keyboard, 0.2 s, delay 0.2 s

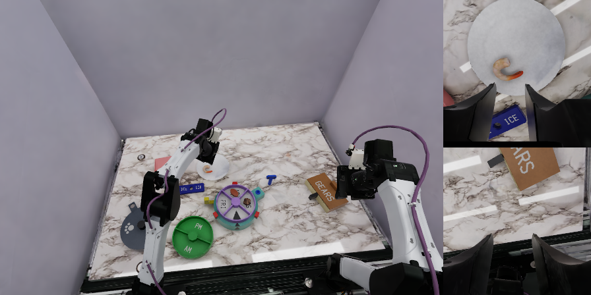R 413 674 358, 4 91 42, 100 -1 -8, 48. L -77 790 601, 19 86 48, 92 1 -40, 35. Camera 882, -2 76 65, 100 2 0

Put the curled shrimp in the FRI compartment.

L> r1 w1
